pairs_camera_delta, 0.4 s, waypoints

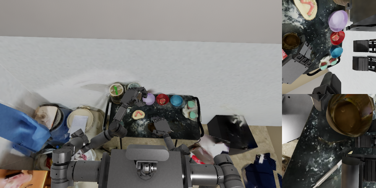R 115 275 1333, -22 49 85, -22 82 -53, 69, tips -58 -50 145, -84 -141 146, -45 -134 135, -6 -90 64. L 24 40 1173, 75 48 44, 7 -73 68, 36, tips -57 86 126, -61 126 120, -39 153 127, -11 105 32. Camera 1335, 1 -51 -86

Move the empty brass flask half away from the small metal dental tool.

R: position x=+0 y=+10 z=+17 rotation rx=+0.1 ry=+0.0 rz=-0.1 grip=-4 thumb thumb_x=+1 thumb_y=+1 thumb_z=+0 index index_x=+0 index_y=+1 index_z=+0 middle middle_x=+0 middle_y=+0 middle_z=+0 ring ring_x=+0 ring_y=+0 ring_z=+0 | L: grip=+1 thumb thumb_x=+0 thumb_y=+1 thumb_z=-1 index index_x=+0 index_y=-1 index_z=+0 middle middle_x=+0 middle_y=-1 middle_z=+0 ring ring_x=+0 ring_y=+0 ring_z=+1
